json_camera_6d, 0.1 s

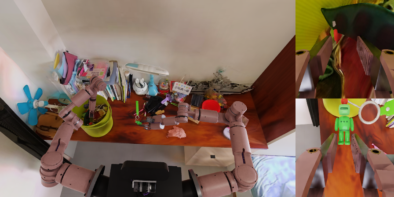R -40 170 1156, -69 16 70, 23 -87 43, 20. L -408 139 1243, -24 78 58, -19 -62 76, 35. Camera 1301, 0 -53 -85
{"right": {"position": [-0.040, 0.170, 1.156], "rotation": [-0.684, -0.457, -0.569, 0.227, -0.874, 0.429], "gripper": 0.020}, "left": {"position": [-0.408, 0.139, 1.243], "rotation": [-0.951, -0.074, -0.302, -0.192, -0.624, 0.758], "gripper": 0.035}}

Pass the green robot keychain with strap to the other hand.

{"right": {"position": [-0.039, 0.168, 1.157], "rotation": [-0.687, -0.456, -0.566, 0.228, -0.875, 0.428], "gripper": 0.000}, "left": {"position": [-0.408, 0.139, 1.243], "rotation": [-0.951, -0.074, -0.302, -0.192, -0.624, 0.758], "gripper": 0.036}}
